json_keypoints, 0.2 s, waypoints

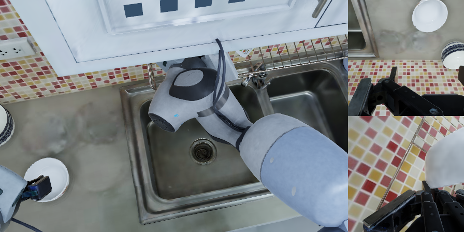R 685 -205 416, 81 -58 -10, -39 -41 -82, 6. L 345 313 403, 48 1 -88, -2 100 0, 88. Camera 141 18 1113, 38 -8 -92, -20 -98 0
{"right": {"points": [587.8, -135.8, 427.8, 690.0, -200.1, 426.9, 679.7, -210.8, 405.4]}, "left": {"points": [288.3, 312.1, 508.4, 344.2, 366.7, 402.6, 346.4, 258.7, 403.1]}}

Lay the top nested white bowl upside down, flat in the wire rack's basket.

{"right": {"points": [602.9, -136.2, 426.4, 705.6, -199.0, 425.2, 698.0, -207.8, 408.5]}}
